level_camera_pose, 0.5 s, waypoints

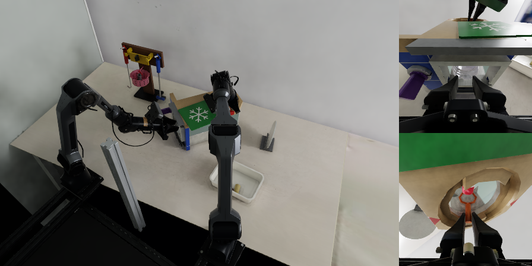R 140 829 907, 29 86 41, -40 -28 87, 13. L -106 901 838, 84 43 34, 37 1 -93, 29. Camera 993, 0 75 66, 100 0 0
R535707477529586541460472587013 L473725459584543534537501407029

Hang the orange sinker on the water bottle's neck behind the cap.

R534708477528586542459471586000 L474725459584543534537501407030
